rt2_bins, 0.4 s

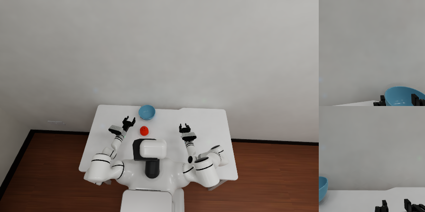R 451 -202 117, 94 16 -29, 15 -99 -6, 37. L 480 218 162, 94 -28 -19, -27 -96 9, 53. Camera -197 -49 1344, 56 3 -83, 3 -100 -2

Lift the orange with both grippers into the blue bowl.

0 111 196 117 139 182 161 175 144 112 113 114 184 151 63
